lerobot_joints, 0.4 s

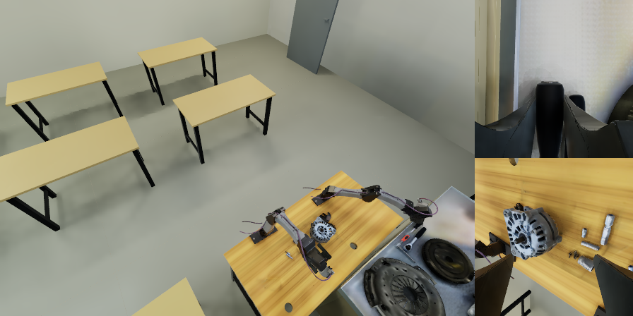R joints 5 98 100 -67 -36 13, 345 -173 252, 30 62 -73, 12 -78 -61, 86. L joints 33 153 146 -36 -26 -65, 541 711 95, 32 72 -61, 84 8 54, 26. Camera 456 -805 1641, -56 33 -76, 50 86 0
{"right_j1.pos": 5.1, "right_j2.pos": 97.7, "right_j3.pos": 100.5, "right_j4.pos": -66.9, "right_j5.pos": -35.9, "right_j6.pos": 13.1, "right_grip.pos": 99, "left_j1.pos": 32.9, "left_j2.pos": 152.8, "left_j3.pos": 145.7, "left_j4.pos": -35.5, "left_j5.pos": -25.5, "left_j6.pos": -64.7, "left_grip.pos": 30}

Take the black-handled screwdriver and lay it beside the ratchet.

{"right_j1.pos": 5.1, "right_j2.pos": 97.7, "right_j3.pos": 100.5, "right_j4.pos": -66.9, "right_j5.pos": -35.9, "right_j6.pos": 13.1, "right_grip.pos": 100, "left_j1.pos": 32.2, "left_j2.pos": 155.5, "left_j3.pos": 150.0, "left_j4.pos": -37.9, "left_j5.pos": -25.9, "left_j6.pos": -65.5, "left_grip.pos": 0}
